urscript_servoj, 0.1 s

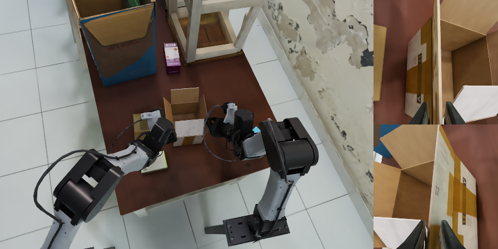R joints -1 118 34 46 -26 24, 407 -246 173, 71 42 -56, 4 -83 -56, 15. L joints -47 135 77 14 -8 -52, 402 -85 164, 59 -43 -69, -3 -86 51, 16. Camera 37 4 1103, 36 -16 -92, -19 -98 9
servoj([-0.0206, 2.0680, 0.5938, 0.7972, -0.4495, 0.4109]) # right
rq_move(216) # right
servoj([-0.8205, 2.3597, 1.3522, 0.2433, -0.1396, -0.9073]) # left
rq_move(213) # left

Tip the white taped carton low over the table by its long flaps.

servoj([-0.0486, 2.0090, 0.5432, 0.6821, -0.4405, 0.4339]) # right
rq_move(171) # right
servoj([-0.8308, 2.3004, 1.2829, 0.2551, -0.1620, -0.8748]) # left
rq_move(173) # left
